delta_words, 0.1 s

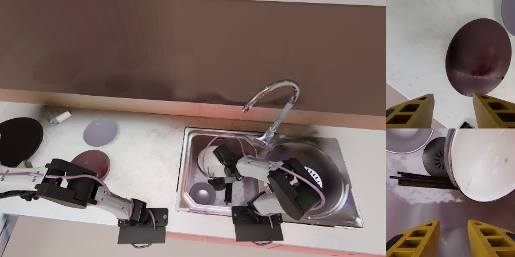R 161 941 364, 6 96 27, -9 -27 96, 29. L -538 775 260, 8 91 40, 62 -36 70, 40. Camera 1145, 0 84 54, 100 1 0

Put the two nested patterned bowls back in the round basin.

R left 23 down 4 near 2 tipnear 2 ccw 3 tipleft 3 open 1 L right 0 tipaway 0 close 1
